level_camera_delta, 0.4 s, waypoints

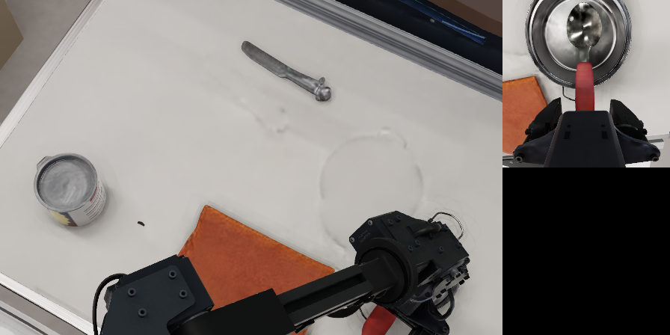R 128 705 124, -12 98 -15, 78 0 -62, 56. Camera 757, 0 93 37, 100 0 0

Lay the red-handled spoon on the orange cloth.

R499505499500501501500
